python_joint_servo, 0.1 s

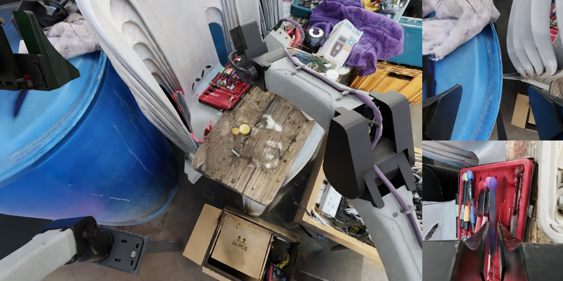R joints 37 152 132 -24 26 58, 560 41 35, 78 3 -63, -33 -84 -44, 10. L joints 17 59 75 -52 13 9, 276 364 305, 82 1 -57, 2 -100 0, 87. Camera 62 0 558, 42 18 -89, 20 -97 -10
right.servo_j([0.640, 2.655, 2.299, -0.422, 0.456, 1.007])
right.gripper.move(0.010)
left.servo_j([0.294, 1.034, 1.315, -0.910, 0.228, 0.159])
left.gripper.move(0.087)

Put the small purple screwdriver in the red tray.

right.servo_j([0.638, 2.651, 2.295, -0.389, 0.450, 1.009])
right.gripper.move(0.000)
